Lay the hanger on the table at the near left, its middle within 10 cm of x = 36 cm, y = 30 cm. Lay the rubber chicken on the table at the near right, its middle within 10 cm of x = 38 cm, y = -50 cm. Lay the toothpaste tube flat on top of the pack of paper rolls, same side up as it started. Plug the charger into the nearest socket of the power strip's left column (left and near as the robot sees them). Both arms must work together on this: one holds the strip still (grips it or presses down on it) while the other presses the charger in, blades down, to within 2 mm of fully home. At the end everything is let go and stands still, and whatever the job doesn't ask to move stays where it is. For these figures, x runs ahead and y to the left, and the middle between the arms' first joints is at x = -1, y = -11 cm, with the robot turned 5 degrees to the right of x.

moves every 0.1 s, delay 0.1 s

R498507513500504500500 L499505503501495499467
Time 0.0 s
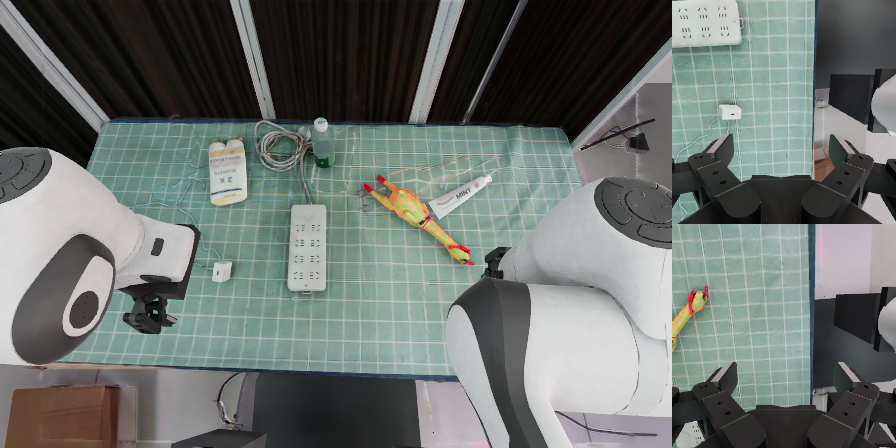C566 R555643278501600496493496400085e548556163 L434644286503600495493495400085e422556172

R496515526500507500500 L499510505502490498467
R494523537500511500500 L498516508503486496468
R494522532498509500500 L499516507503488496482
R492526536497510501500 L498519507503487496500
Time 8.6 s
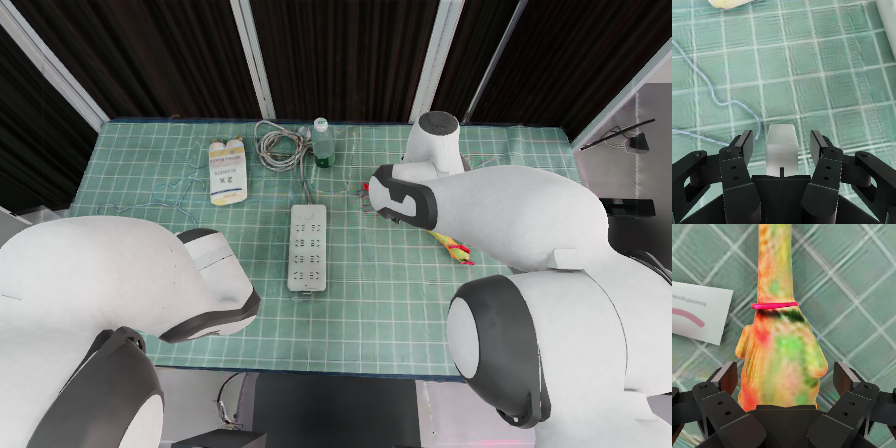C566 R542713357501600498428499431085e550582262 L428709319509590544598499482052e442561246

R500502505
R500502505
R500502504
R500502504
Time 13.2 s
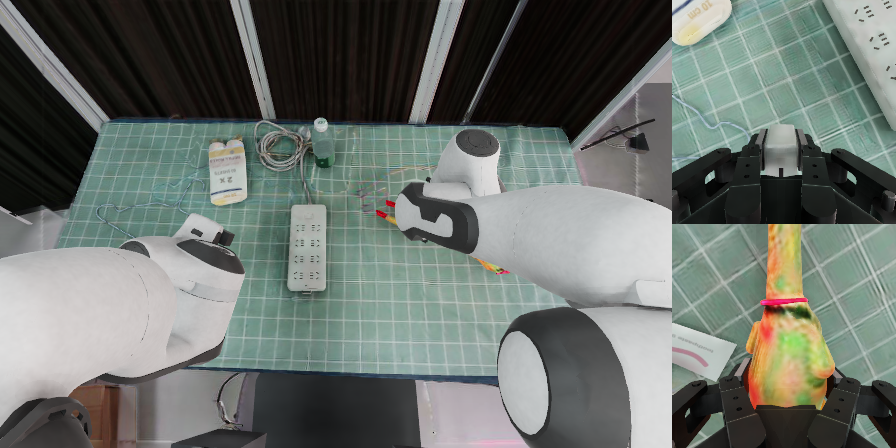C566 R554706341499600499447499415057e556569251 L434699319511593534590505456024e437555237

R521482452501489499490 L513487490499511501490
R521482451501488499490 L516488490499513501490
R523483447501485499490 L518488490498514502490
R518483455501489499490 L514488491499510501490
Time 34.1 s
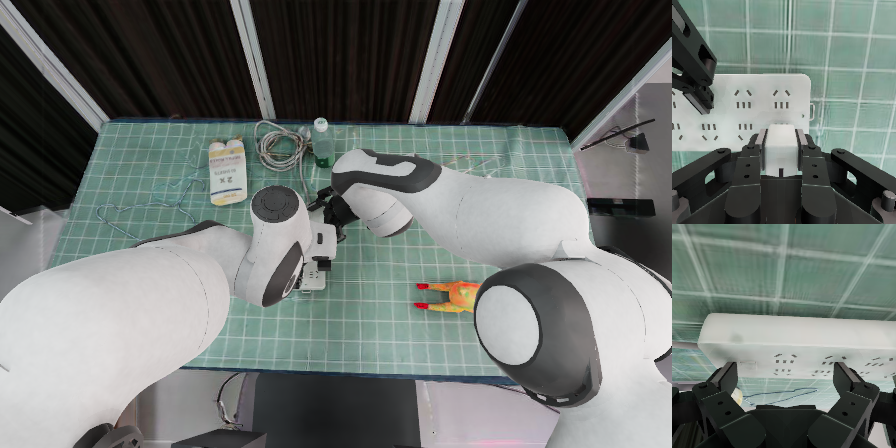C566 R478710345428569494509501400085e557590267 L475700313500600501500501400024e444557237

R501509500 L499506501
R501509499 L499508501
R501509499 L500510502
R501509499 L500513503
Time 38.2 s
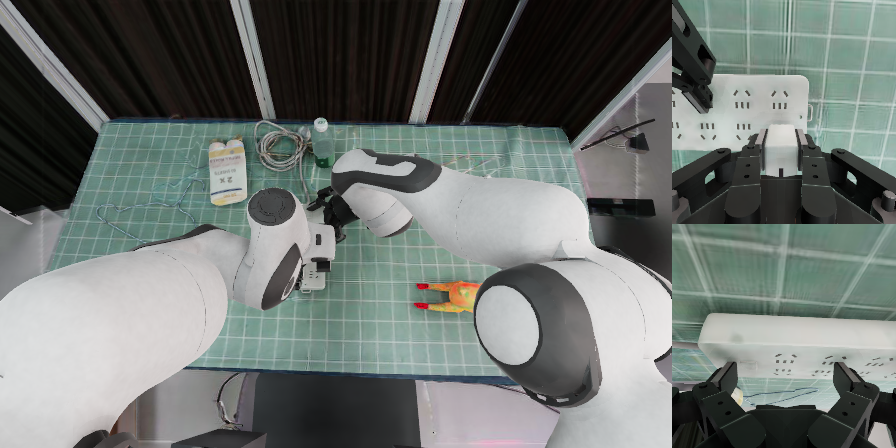C566 R478710345428569494509501400085e557590267 L475700313502600501501501400024e444556236

R501509499 L498497502498501502490
R501509499 L498501502498501502490
R501509499 L498503502498501502490
R501509499 L498505503499501502490
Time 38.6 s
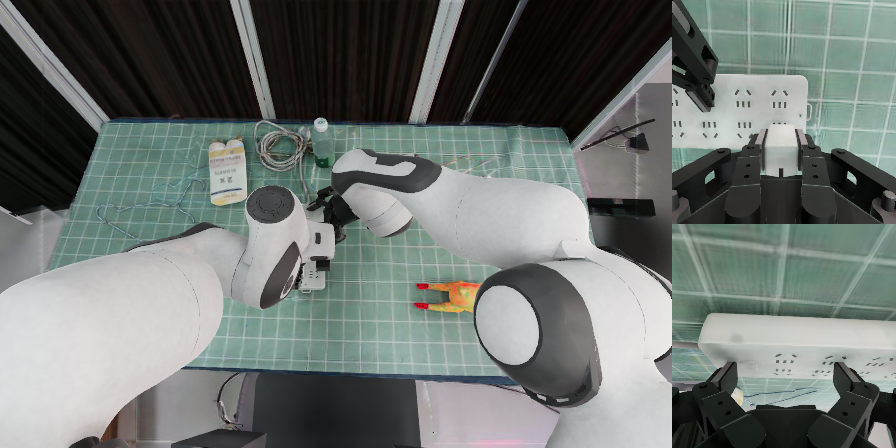C566 R478710345428569494509501400085e557590267 L475699313502600501501501400024e443556235

R501509499 L498505503499501502490
R501509499 L498505503499501502490
R501509499 L498505503499501502490
R501509499 L498505503499501502490
R501509499 L498505503499501502490
R501509499 L498505503
R501509499 L499504504
R501509499 L500503504
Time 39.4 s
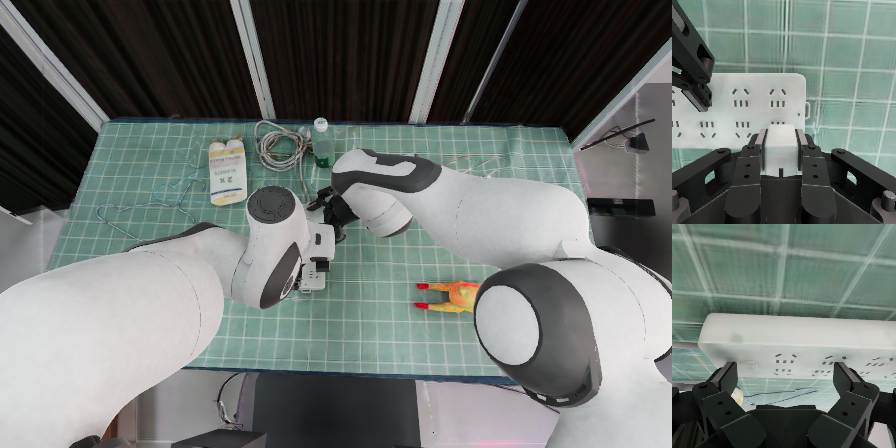C566 R478710345428569494509501400085e557590267 L475699312501600501500500400024e444556235

R501509499 L500502504
R501509499 L500501504
R501509499 L500501503
R501509499 L500500503
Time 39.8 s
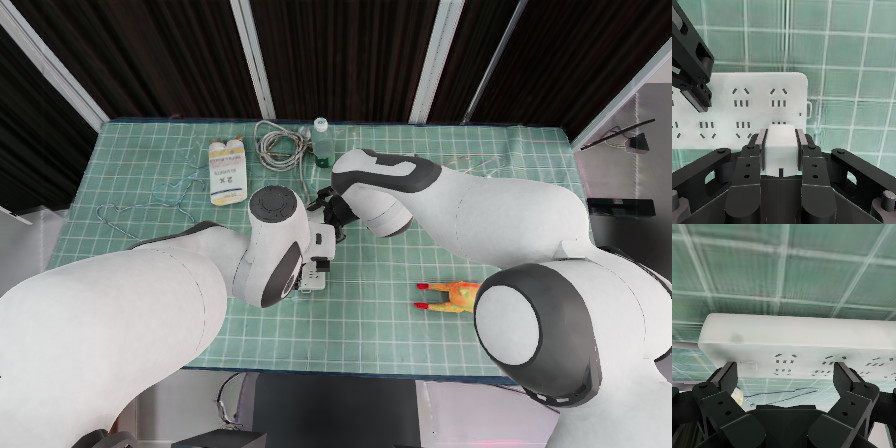C566 R478710345428569494509501400085e557590267 L474700313501600500500500400024e444556236

R501509499 L500500503
R501509499 L500500503
R501509499 L500500503
R501509499 L500500503
R501509499 L500500502
R501509499
R501509499
R501509499
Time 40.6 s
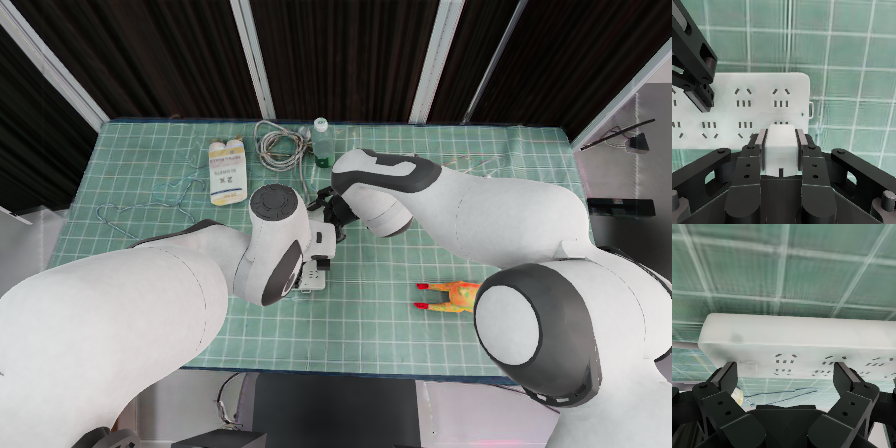C566 R478710345428569494509501400085e557590267 L475700313500600500500500400024e444556236

R501509499
R501509499 L500503500
R501509499 L500505500
R501509499 L500507501
R501509499 L501509501
R501509499 L502510502
R501509499 L502511502
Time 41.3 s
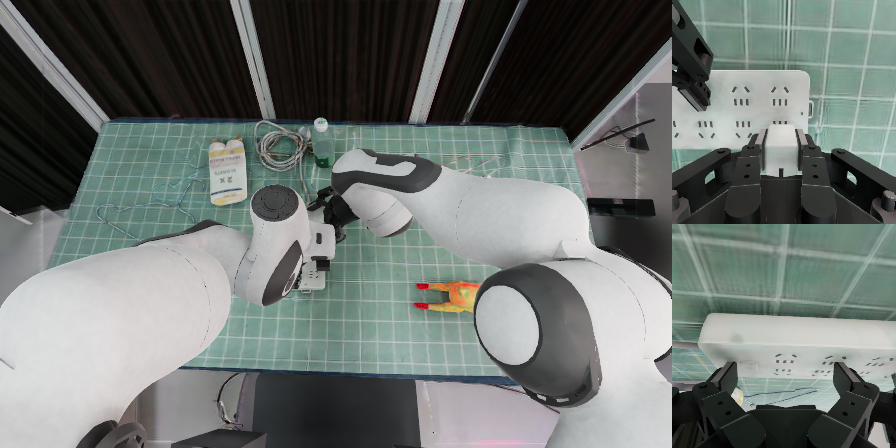C566 R478710345428569494509501400085e557590267 L474701313500600500501500400024e445557237

R501509499 L502513501
R501509499 L502516501
R501509499 L502519501
R501509499 L502521501
R501509499 L502524501
R501509499 L502527501
R501509499 L502529501
R501509499 L502532501
R501509499 L502532501
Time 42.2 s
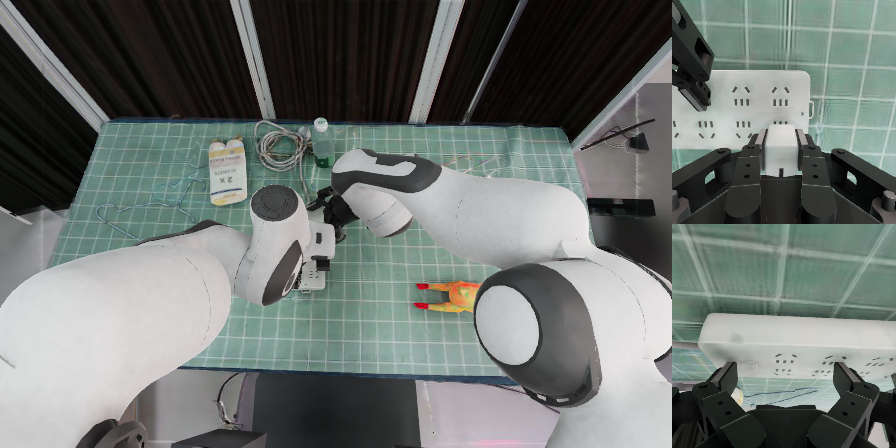C566 R478710345428569494509501400085e557590267 L474701313500600499501499400024e445557237

R501509499 L502532501
R501509499 L502532501
R501509499 L502532501
R501509499 L502529501
R501509499 L502526501
R501509499 L502524501
R501509499 L502521501
R501509499 L502518501
R501509499 L502517501
R501509499 L502517501
R501509499 L502517501
R501509499 L502517501
R501509499 L502517501
R501509499 L502517501
R501509499 L502517501
R501509499 L502517501
R501509499 L502517501
R501509499 L502517501
R501509499 L502517501
R501509499 L502517501
R501509499 L502517501
R501509499 L502517501
R501509499 L501509501
R501509499 L501503500
R501509499 L500501500
R501509499 L500497500
R501509499 L500494500
R501509499 L501491499
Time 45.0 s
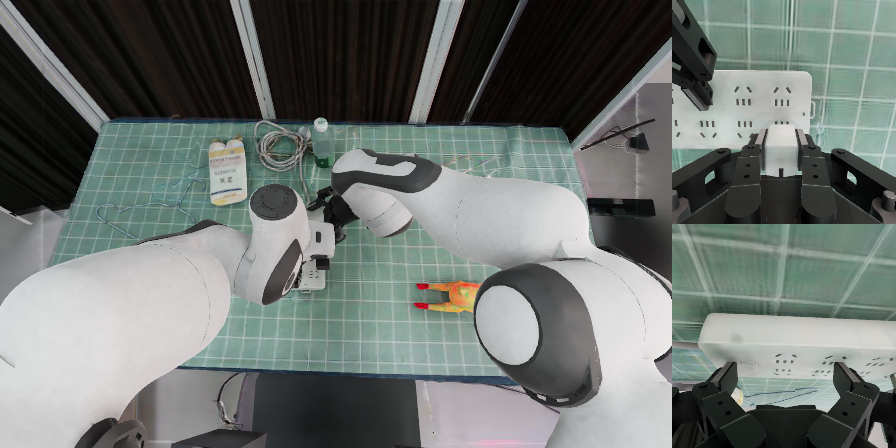C566 R478710345428569494509501400085e557590267 L474701314500600500501500400024e445557237

R501509499 L502488498
R501509499 L503489497
R501509499 L504492496
R501509499 L504494495
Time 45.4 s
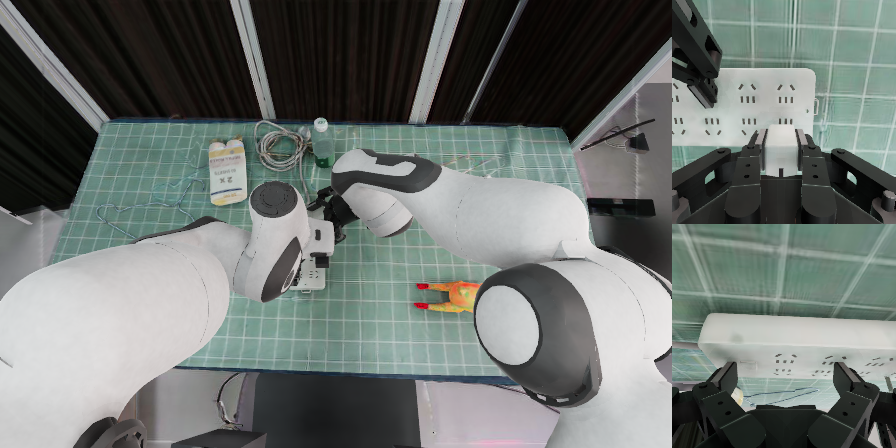C566 R478710345428569494509501400085e557590267 L473700315499600500501500400024e445557237

R501509499 L504497495
R501509499 L503499495
R501509499 L503499495
R501509499 L503499495
R501509499 L503499495
R501509499 L503499495
R501509499 L503499495
R501509499 L502499496
R501509499 L501498497
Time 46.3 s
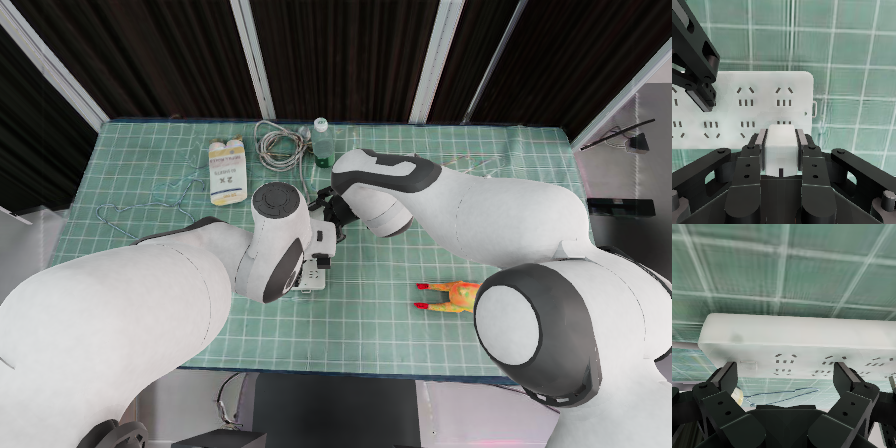C566 R478710345428569494509501400085e557590267 L474700314499600500500500400024e445557237

R501509499 L500498498
R501509499 L500497499
R501509499 L501497499
R501509499 L501497500
R501509499 L502497500
R501509499 L502497500
R501509499 L502497500
R501509499 L501497500
R501509499 L501497500
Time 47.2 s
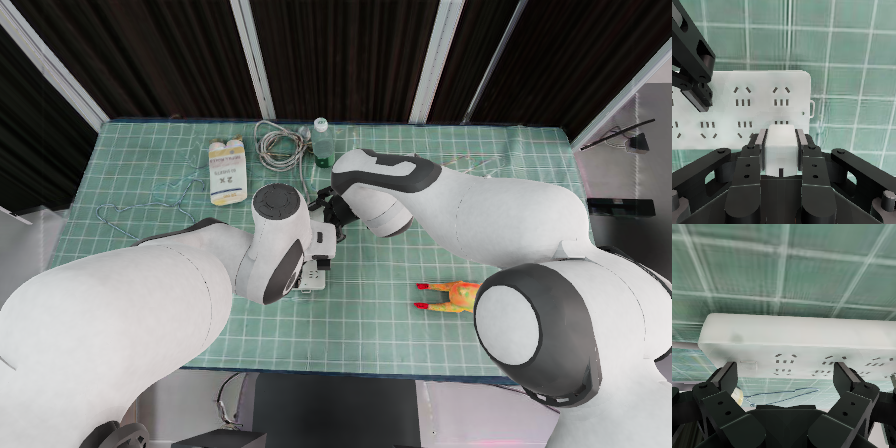C566 R478710345428569494509501400085e557590267 L474701314499600500500500400024e445557237

R501509499 L501498500
R501509499 L501500500
R501509499 L501502500
R501509499 L501503500
R501509499 L501505500
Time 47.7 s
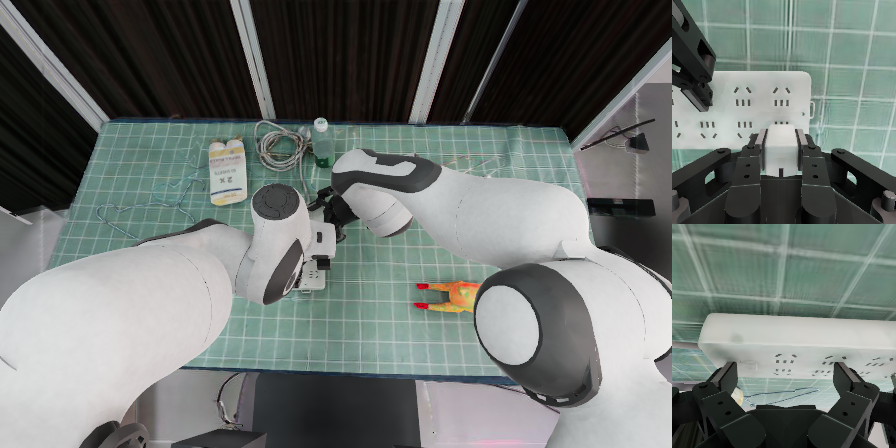C566 R478710345428569494509501400085e557590267 L474701314500600500501500400024e445557237

R501509499 L501507500
R501509499 L501506501
R501509499 L501506501
R501509499 L501506501
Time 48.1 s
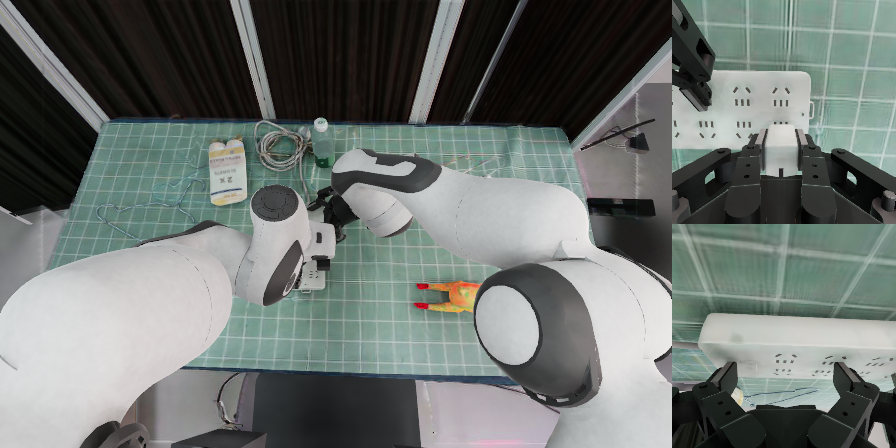C566 R478710345428569494509501400085e557590267 L474701313500600500502500400024e445557237

R501509499 L501506501
R501509499 L501506501
R501509499 L501506501
R501509499 L501506500
R501509499 L501506500
R501509499 L501506500
R501509499 L501506500
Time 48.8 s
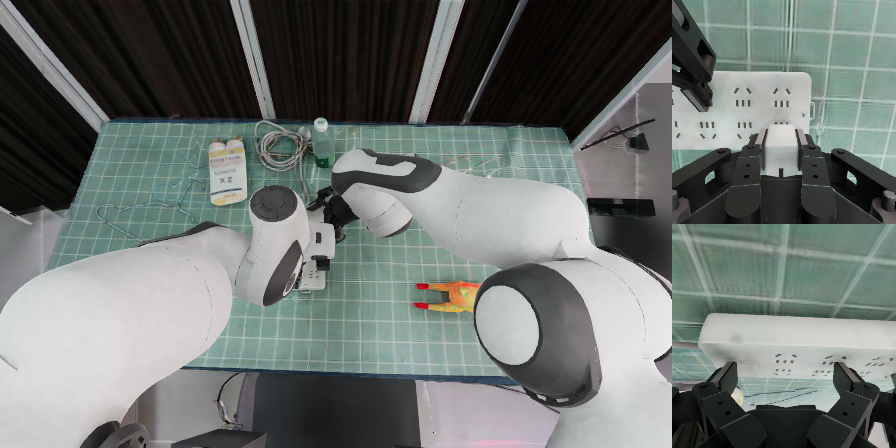C566 R478710345428569494509501400085e557590267 L474701314501600500501500400024e445557237

R501509499 L501505500
R501509499 L501502501
R501509499
R501509499
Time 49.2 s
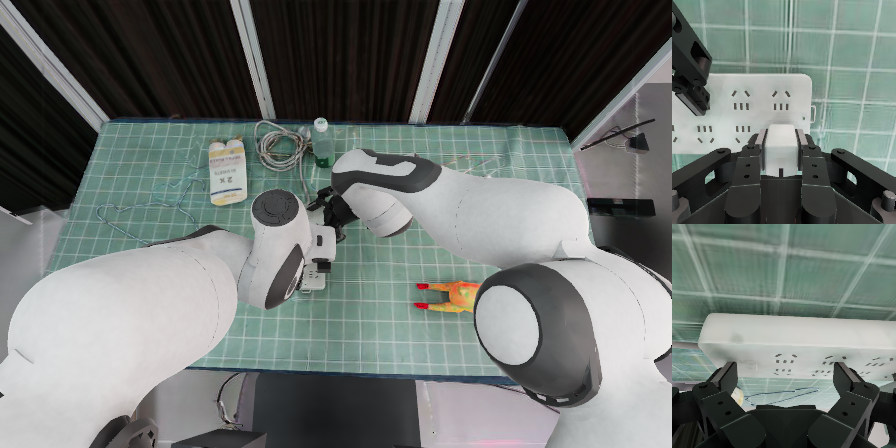C566 R478710345428569494509501400085e557590267 L475703313501600501501501400024e446557238

R501509499
R501509499
R501509499
R501509499
R501509499
R501509499
R501509499
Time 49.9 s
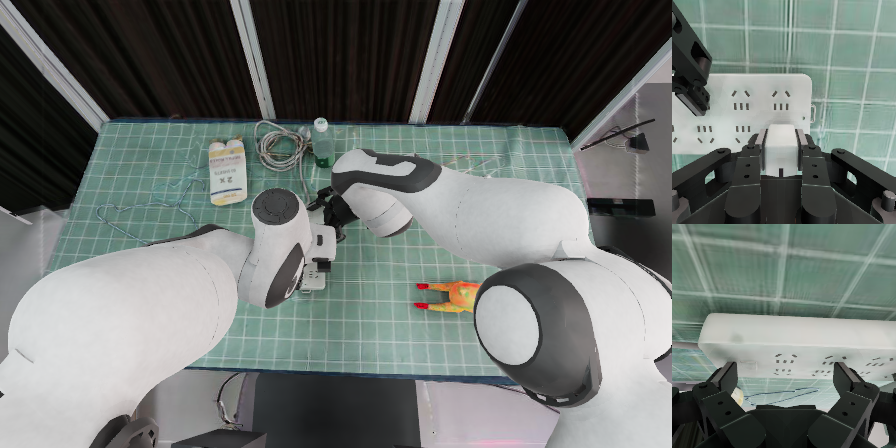C566 R478710345428569494509501400085e557590267 L475703313500600500501500400024e446558238

R501509499
R501509499
R501509499
R501509499 L499502500
R501509499 L499505500
R501509499 L499508500
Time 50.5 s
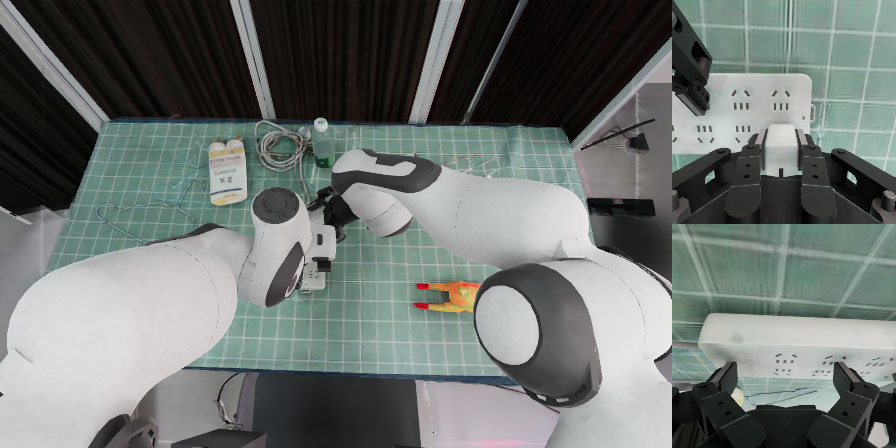C566 R478710345428569494509501400085e557590267 L475702313500600500501500400024e446558238

R501509499 L499510500
R501509499 L499513500
R501509499 L499514500
R501509499 L499515500
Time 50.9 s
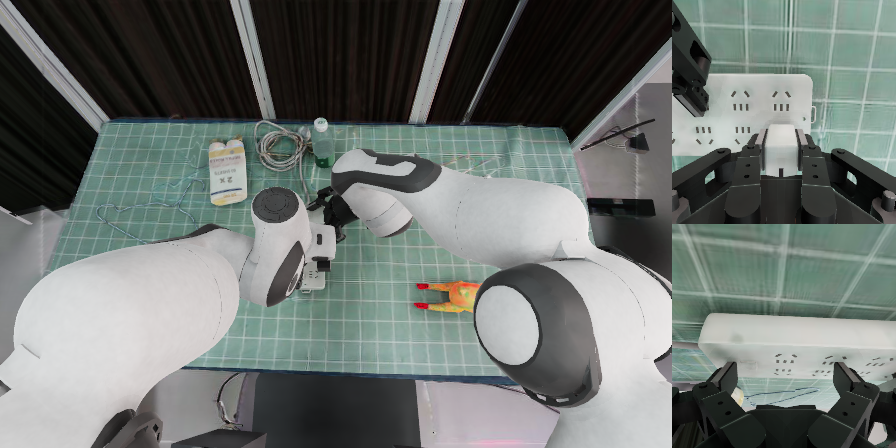C566 R478710345428569494509501400085e557590267 L475703314501600499501499400024e447558239

R501509499 L499517500
R501509499 L499520500
R501509499 L499522499
R501509499 L499520499
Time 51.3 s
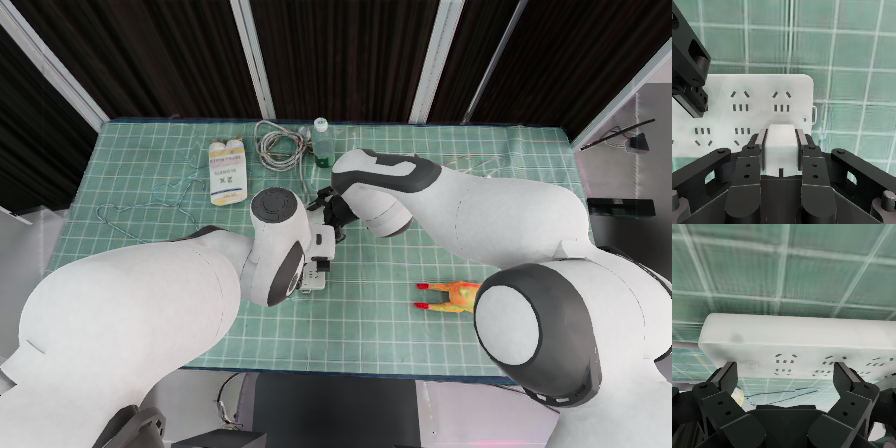C566 R478710345428569494509501400085e557590267 L475704314501600499501499400024e447558239

R500500500500500500500 L500500500500500500490
hold
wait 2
R500498500500500500480 L500497500500500500528
R500496500500500500480 L500494500500500500528
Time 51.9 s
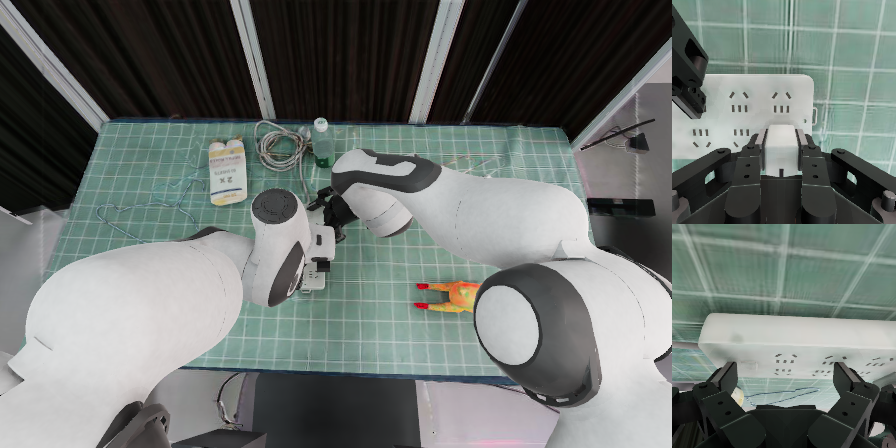C566 R478710345428569494509501400085e557590267 L475705314501600499501499400024e447559240

R513486501500500500481 L500477500500500500528
R526476498 L500459500500500500520
R538472498500498497500 L497447501501499500509
R547467498501496494500 L494440501
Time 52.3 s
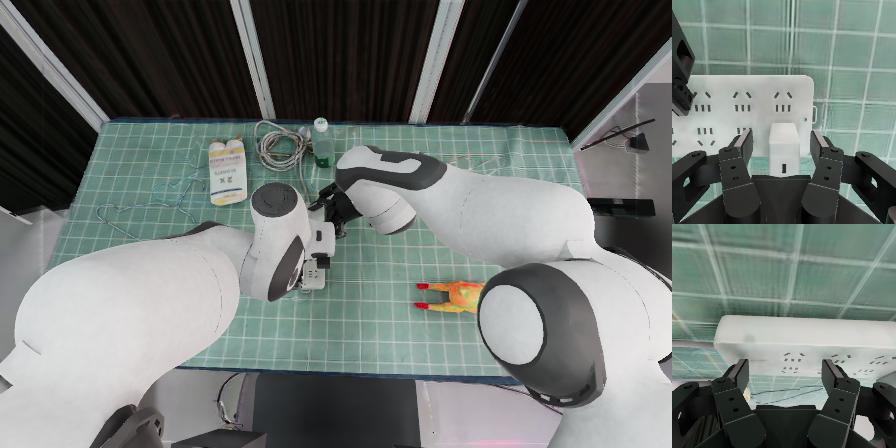C566 R479708347427568496507501400065e558590267 L475703314501600498501498400052e447558239

R542468494501495493500 L494449499
R543472492501493488500 L483466505502492500500
R544478491502491484500 L472482512501487501500
R543483490502491482500 L466494516501484502500
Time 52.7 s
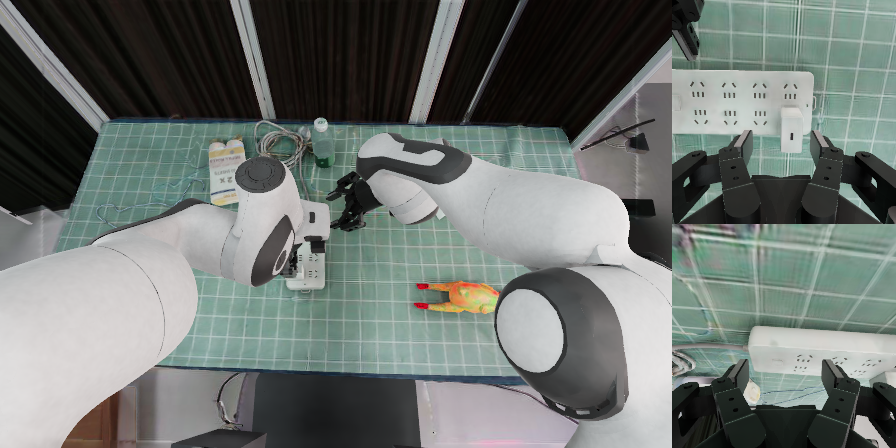C566 R493703352430572498508505400065e561585264 L472688317503600499504498400052e439554232

R545485491501492480500 L461500521501483502500
R545485492501493480500 L461502525501482502500
R546484492501494479500 L461504528500481502500
R547483494501494479500 L462506530500480502500
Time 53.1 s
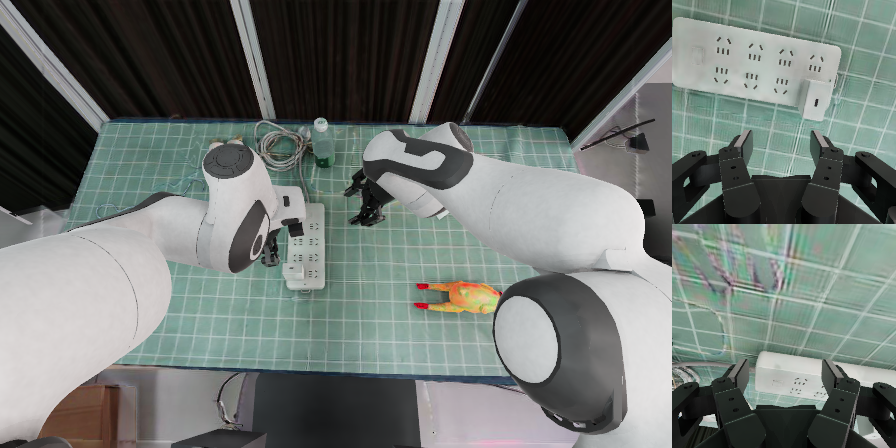C566 R505703354443582498516509402065e559582262 L461687323503600500519499402052e437554233

R548483495502494479500 L463508531500480502500
R548483495502494480500 L464508531500480502500
R548483496502495480500 L465508531500480501500
R549483497502495480500 L464508531500480501500
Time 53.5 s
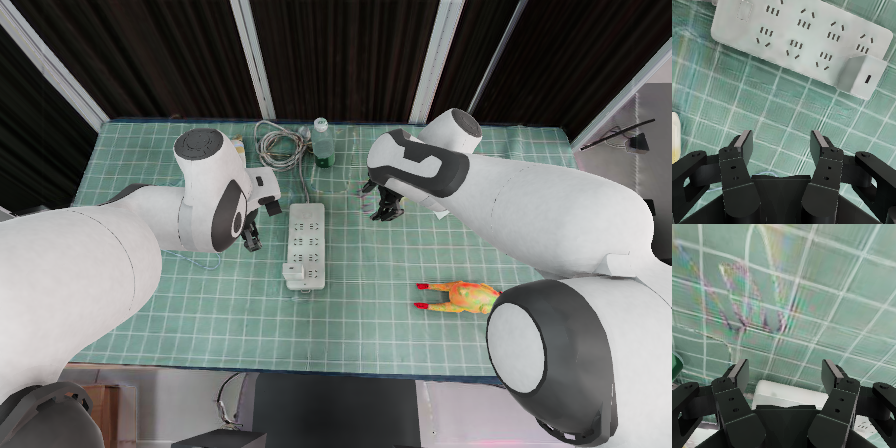C566 R516702356456590499523510403065e557579260 L450688331502600500535499406052e438555237

R548483499502496480500 L464507531500480501500
R548483500503496480500 L463507532499480502500
R548483502504496479500 L463507532499480502500
R547483502504497480500 L463507533499480502500e500516527
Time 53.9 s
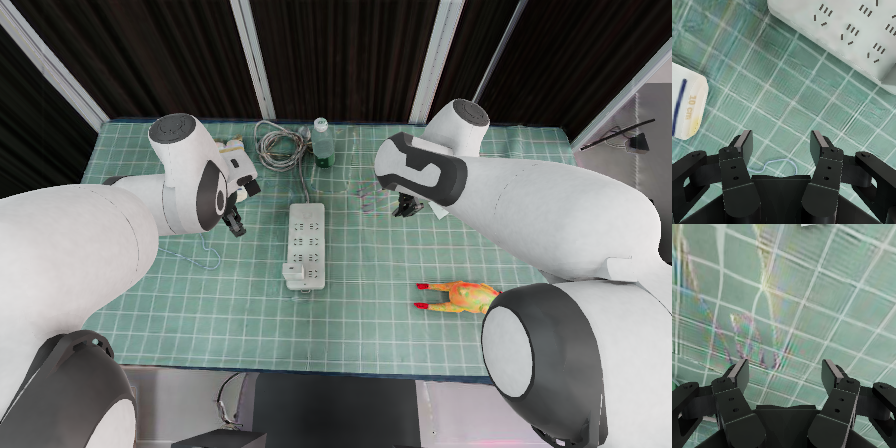C566 R531702359474596501532510406065e556577259 L437690340503600500554499416052e438559245

R548482502504497480500 L463507533500480502500e499517528
R548482502504497480500 L463507533500480501500
R549481502504497480500 L464507532500480501500
R549481502505497480500 L465507533500480501500
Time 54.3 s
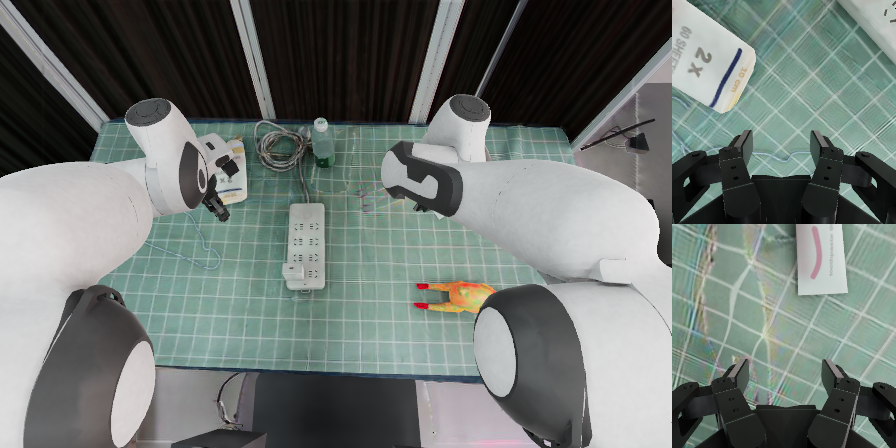C566 R544701362491599506539509408065e554576258 L425691349502600500568499427052e438563252

R549481502505497481500 L465507533500480501500
R548481502505498481500 L465507534500481501500
R548481501505498481500 L463507534500480501500
R548481501505498481500 L461506534500480502500
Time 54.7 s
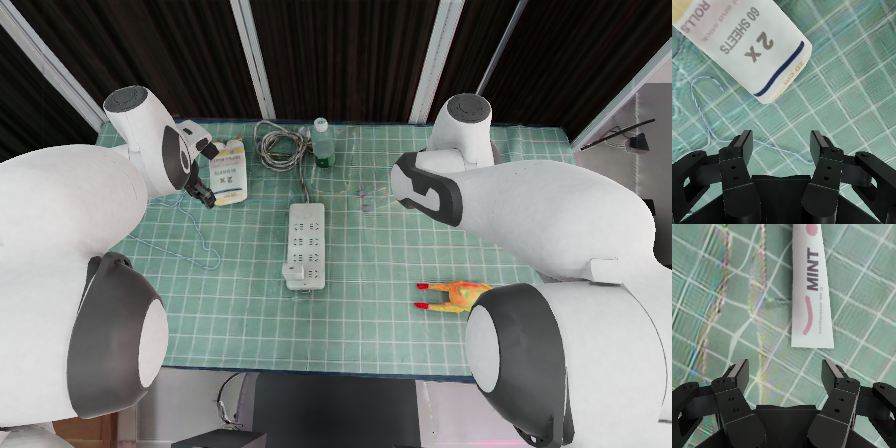C566 R557700365508599512546507411065e552576258 L414693357502600501580498440052e436569259

R548482501505498481500 L461506534499480502500
R546486500505498482500 L464507532499481502500
R541490499505499484500 L468508530500482502500
R535494497504499486500 L473509527500484502500
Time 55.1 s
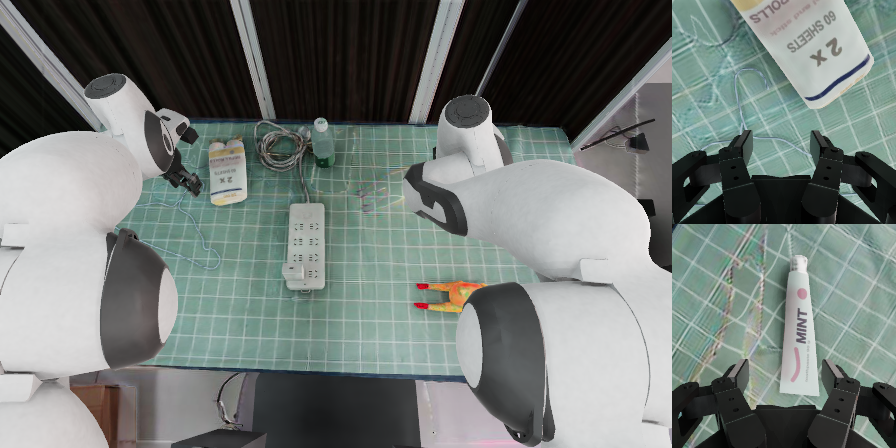C566 R570697369524596518552503414065e551576258 L403695365502600500590498456052e434575266

R529496496503500488500 L479508522500487502500
R523500495502501491500 L486509516500491502500
R517502495502502494500 L492510511500494502500
R514503495501503496500 L496509508500495501500
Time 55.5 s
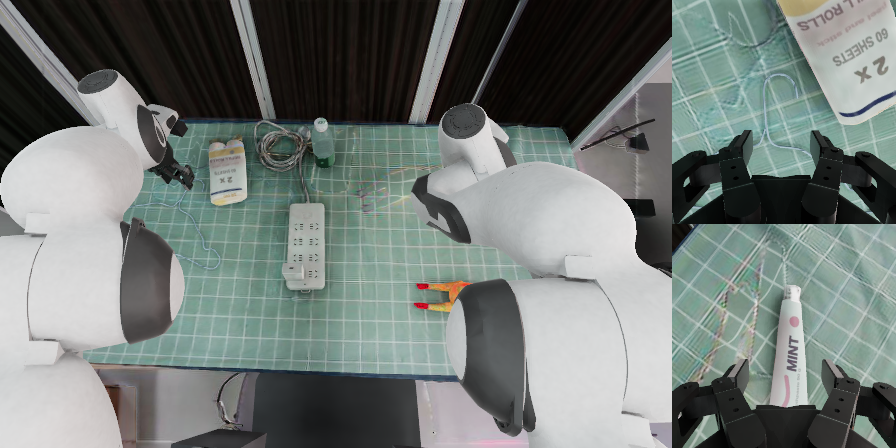C566 R576698370532592521555501416065e549578259 L397698371502600500594498465052e433581272

R514503495501503497500 L497509506500496501500
R514502495501504497500 L497507506501497501500
R514500497501504497500 L497507506501497501500
R514500498501504497500 L497507506501497501500
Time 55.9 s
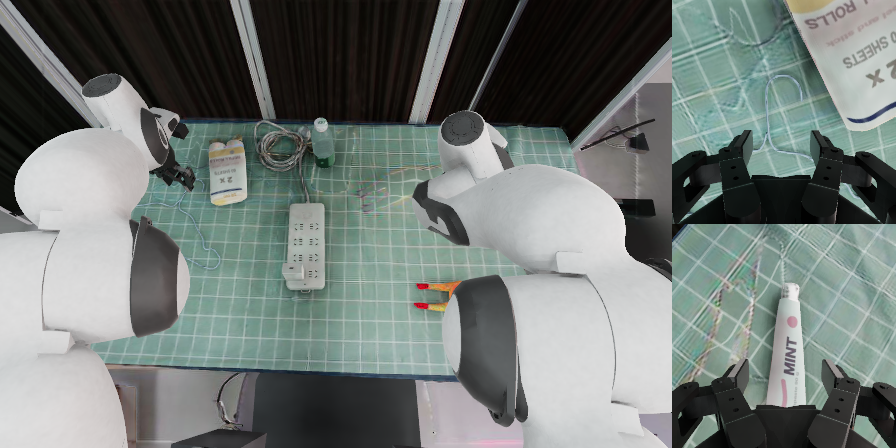C566 R577702370532592521555500417065e549579261 L396702371502600499594498466052e433583273

R513498498501503497500 L498506507501497501500
R513495499502503497500 L498503507502498501500
R512493499502503497500 L499501507502498501500
R512492499501504497500 L499499506502498501500
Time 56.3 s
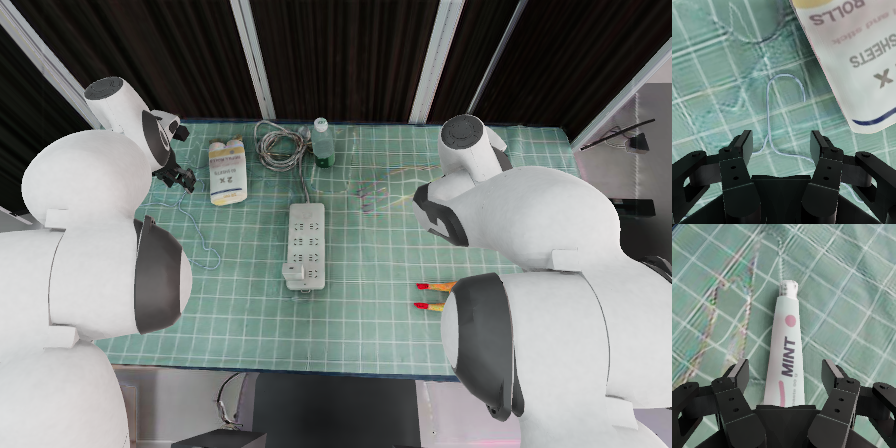C566 R578704369532592521555500417065e549580262 L396704371502600499594498466052e433585274

R512491498501504497500 L499498506502498501500
R512491498501504497500 L499498506502498501500
R512491498501504497500 L499498506502498501500
R512491498501504497500 L499498506502498501500
R512491498501504497500 L499498506502498501500
R510492498501503498500 L499499506502498501500
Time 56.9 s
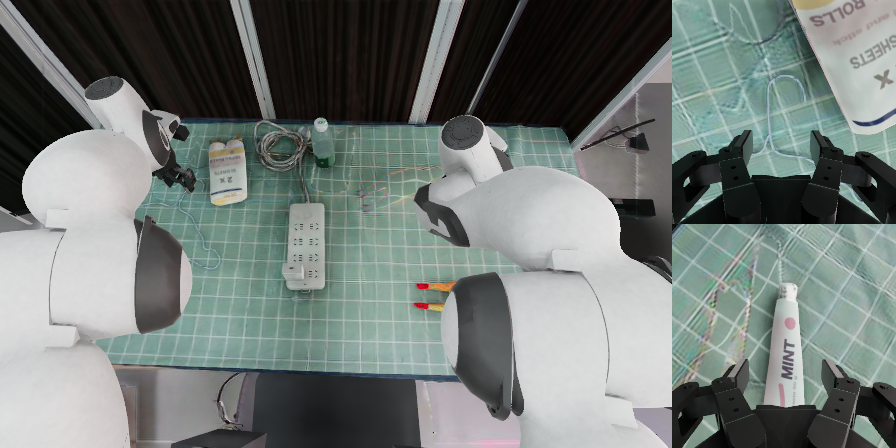C566 R579704370533592522555500416065e549581262 L396704371502600499594498466052e432585274

R506493497 L500500504
R502495497 L500501502
R500495497
R500495497
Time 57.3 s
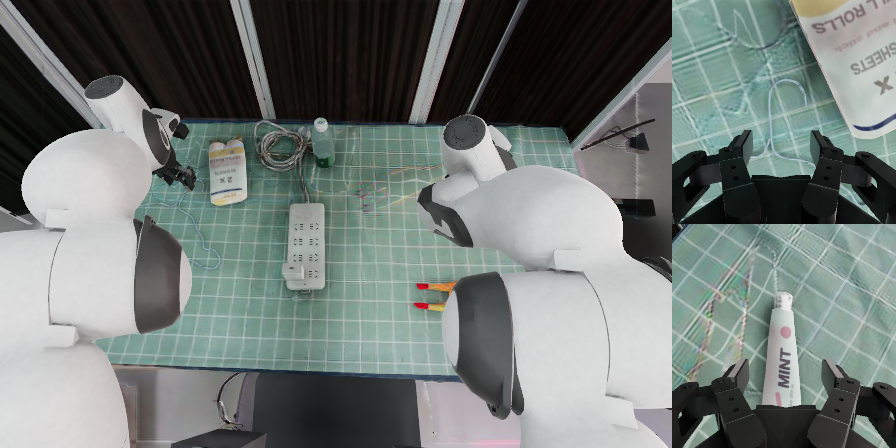C566 R581703370535591522553500415065e549580262 L396703372501600500595499467052e432585274

R500496497
R500496496
R500496496
R500496496
R500496496
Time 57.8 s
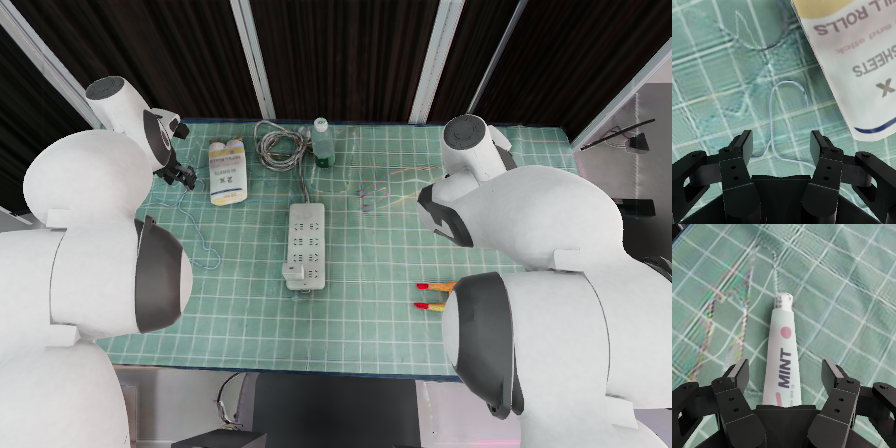C566 R581703370535591522553501415065e549580262 L396704373501600501595499468052e432585275

R500496496
R500496496
R500507499 L496512499500500500478
R501517502 L493522498500500500478
R501523503 L492527498500500500478
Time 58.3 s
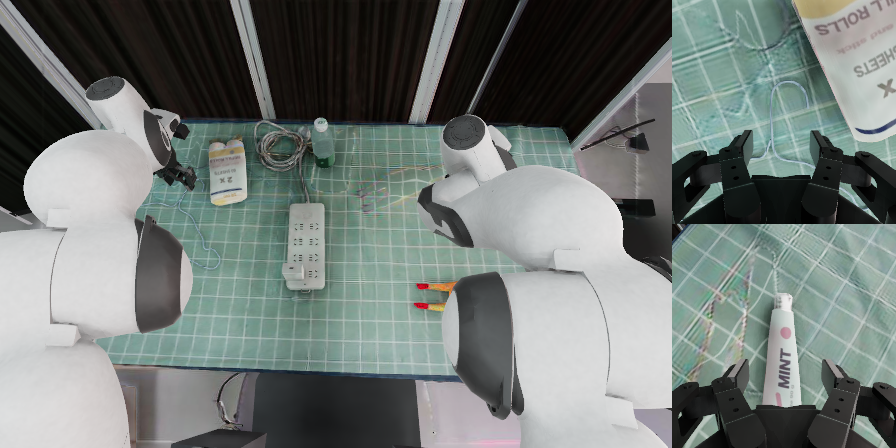C566 R581703370535591522553501415065e549581262 L395704373501600501595500468044e432586275

R502528505 L493529498500500500493
R502529507 L496526500
R502525510 L499519502
R503522511 L500511503
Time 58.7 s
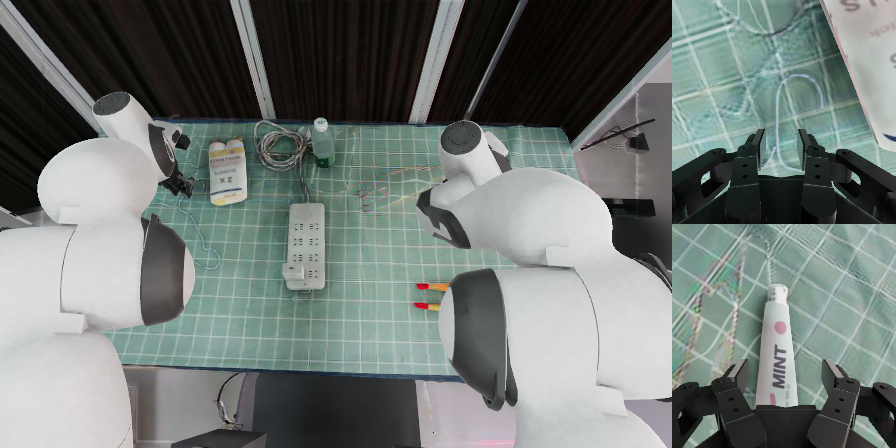C566 R581708369535591520552499415065e549583263 L393713371500600500595500470030e431589277

R503519511 L501506504
R503517511 L501502505
R503517510 L500502505
R502515510 L500502504
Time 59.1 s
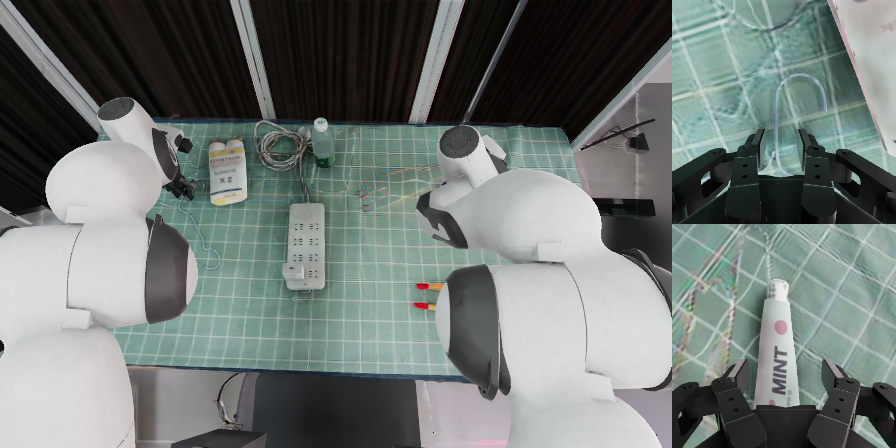C566 R582712369535591520552498415065e549586265 L393715371500600500595500470030e431591278

R501513509 L500505504
R501510509 L500507504
R500509508 L500507504
R500508508 L500507504
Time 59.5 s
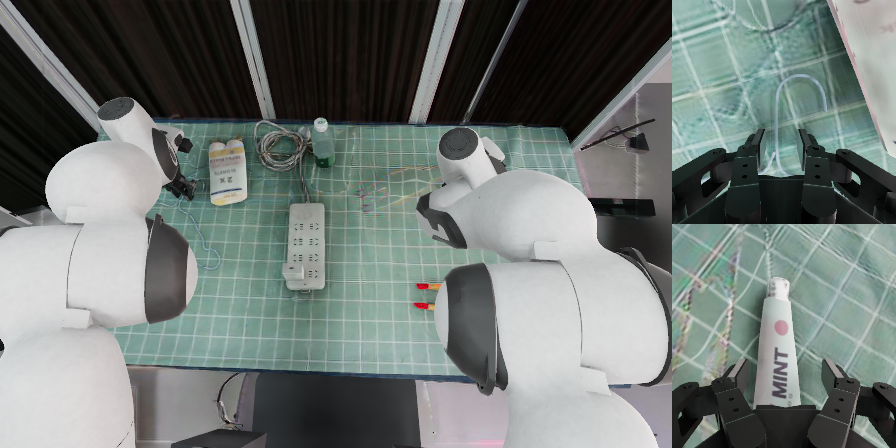C566 R582713370535591520552498415065e549587266 L393716371500600500595500470030e431591278

R500508508 L500507504
R500508508 L500507504
R500508508 L500507504
R500508508 L500507504
R500508507 L500507504
R501508506 L500507504
R501506505 L500507504
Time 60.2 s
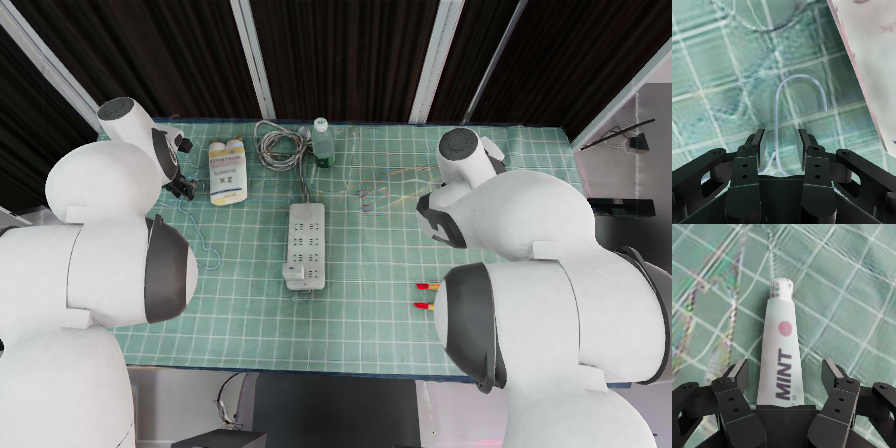C566 R582714371535591521552499415065e550588267 L393716371500600500595500470030e431591278

R501504504 L500507504
R500502503 L500507504
R500501503 L500507504
R500501502 L500507504
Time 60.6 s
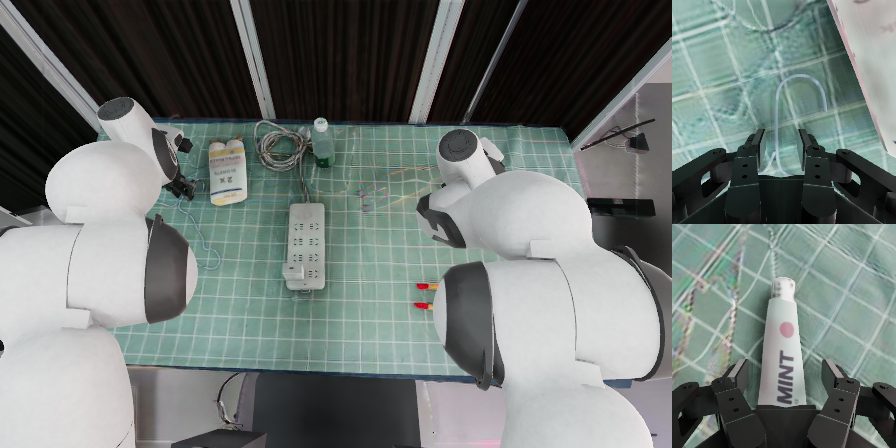C566 R582715371535591521553500415065e550589267 L393716371500600500595500470030e431591278

R500501502 L500507504
R500501502 L500507504
R500501502 L500507504
R500502502 L500507504
R500502501 L500507504
R500502501 L500507504
L500507504
L500507504
L500507504
R500501501500500500460 L500507504500502499470
R500501501500500500460 L500507504500502499470
R500501500500500500460 L500507504500502499471
R500501500500500500460 L497508503500502500485
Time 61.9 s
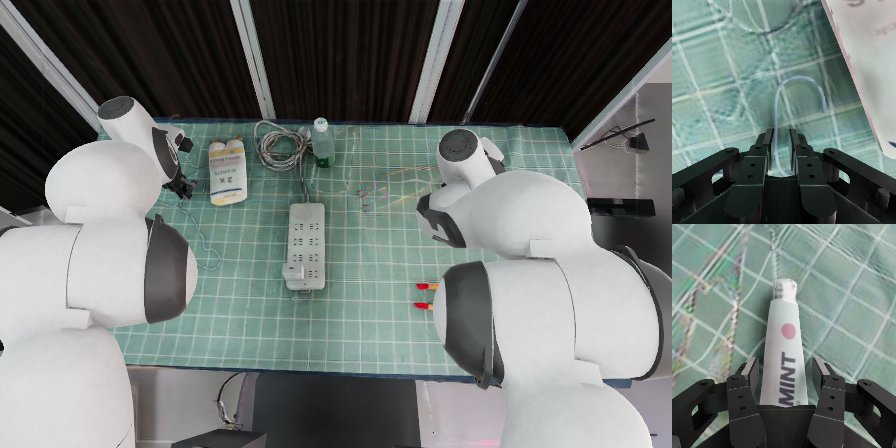C566 R582715372535591522553500415041e550589267 L394715372501600500595500470009e431591278

R500501500500500500467 L498508502
R500501499500500500469 L499508502
R500501499500500500469 L499508502
R500501499500500500469 L499508502
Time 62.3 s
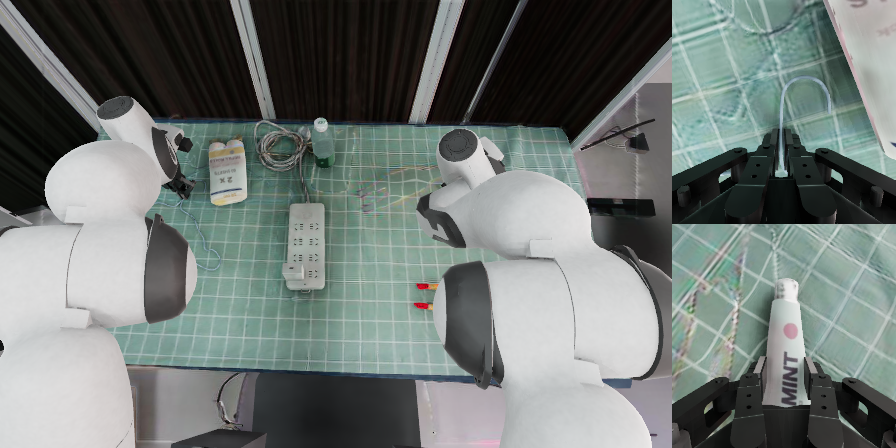C566 R582715372535591522553500415032e550589267 L394715372501600500595500470005e431591278

L499508502
L499508502
L499508502
L499508502
L499508502
L499508502
L499508502
L499508502
L499508502
L499508502
L499508502
L499508502
L499508502
L499508502
L499508502
L499508502
L499508502
R500481499 L499489502
R500462499 L499470501
R496449498 L498464488500500500496
R492437496 L497459471500497500496
R491443491 L499464465498497499496
R480454484497496500490 L502472452498495499496
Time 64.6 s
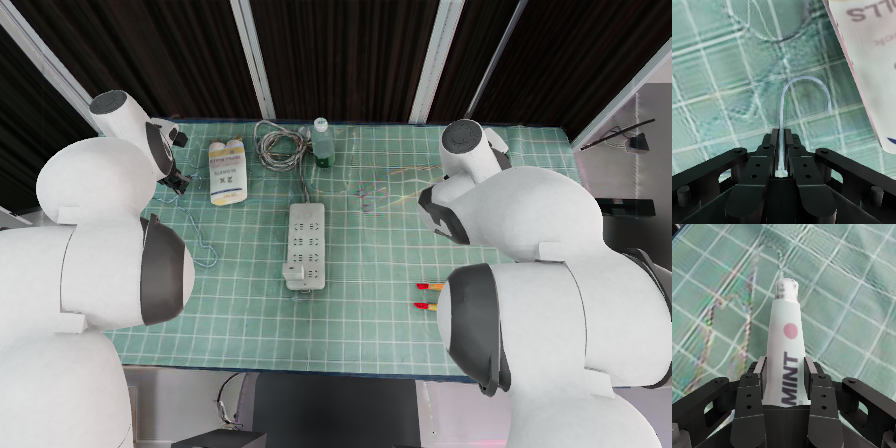C566 R582707374535590524552502415032e550586265 L392710372500600502596501471005e431588276

R470466478496493500490 L503479444498494499496
R461475474496490500490 L503485438499492499496
R467479476496491500490 L504487447499493500496
R463481476497490500490 L505487446499493499496
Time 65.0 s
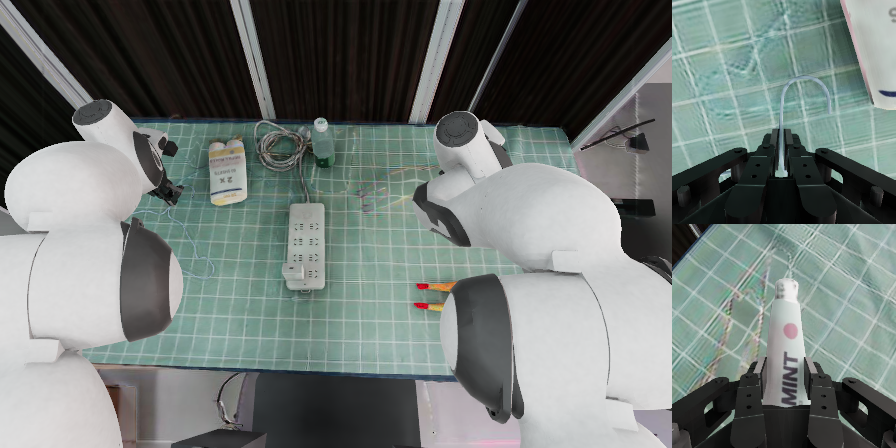C566 R575700372534591525556502417032e548580261 L390707361500600501597500477005e432580271

R461481477499489499490 L505487446500492499496
R456481476499488499490 L504487442500492499496
R464482478499491500490 L505487451500493499496
R463481477500492500490 L506487449500493498496
